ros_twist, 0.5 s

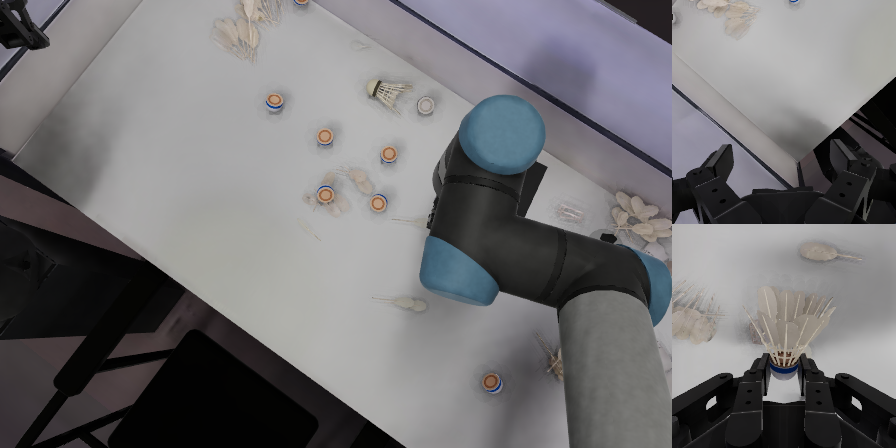R 475 -95 71, -1 0 -100, -99 -15 1, 24. L 329 391 305, -1 1 -100, -67 -74 0, 85. Camera 244 -69 865, 14 10 -99, 58 -81 0

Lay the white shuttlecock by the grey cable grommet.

right_twist: {linear: {x: 0.055, y: -0.221, z: -0.022}, angular: {x: 0.00, y: 0.00, z: 0.07}}
right_gripper: {position: 0.000}
left_twist: {linear: {x: 0.000, y: 0.000, z: 0.000}, angular: {x: 0.00, y: 0.00, z: 0.00}}
left_gripper: {position: 0.085}
